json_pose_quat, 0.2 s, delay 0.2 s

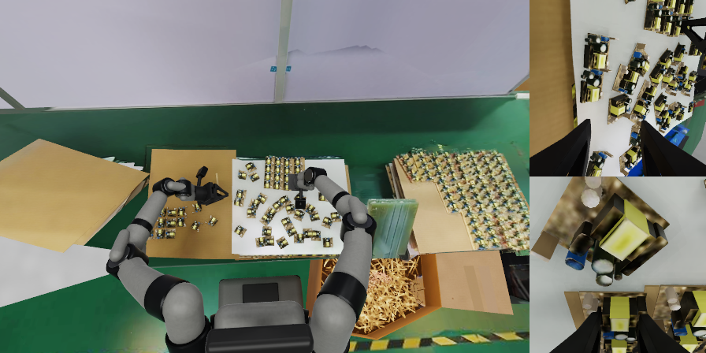R 525 -184 16, 26 -3 -96, 8 100 -1, 23. L 458 133 90, 11 -76 -64, 1 -64 77, 35. Camera 63 -5 1163, 40 -3 -91, -4 -100 1
{"right": {"position": [0.525, -0.184, 0.016], "rotation": [0.133, 0.037, 0.990, -0.011], "gripper": 0.023}, "left": {"position": [0.458, 0.133, 0.090], "rotation": [0.423, 0.904, 0.030, 0.049], "gripper": 0.035}}

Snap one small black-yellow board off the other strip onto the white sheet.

{"right": {"position": [0.526, -0.184, 0.015], "rotation": [0.134, 0.037, 0.990, -0.011], "gripper": 0.000}, "left": {"position": [0.445, 0.080, 0.096], "rotation": [0.512, 0.859, 0.007, 0.019], "gripper": 0.036}}
